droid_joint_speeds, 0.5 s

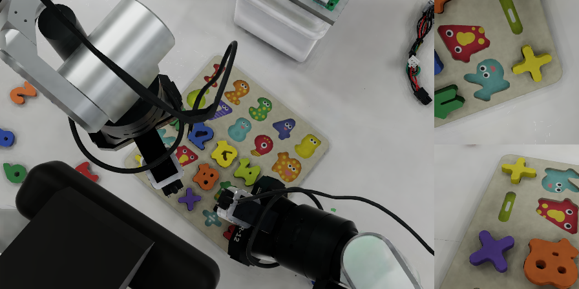R joints -35 -49 58 -94 73 -36 -2, 200 -28 20, -11 82 -56, 99 13 0, 0. L joints -87 58 -94 -125 -119 -68 -67, 232 134 91, 1 2 -100, -87 49 0, 50. Camera 148 -45 826, 15 10 -98, 54 -84 0

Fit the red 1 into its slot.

[0.00, 0.00, 0.00, 0.00, 0.00, 0.00, 0.00, 1.00, 0.30, 0.13, -0.09, -0.32, -0.44, -0.09, 0.97, 0.41]
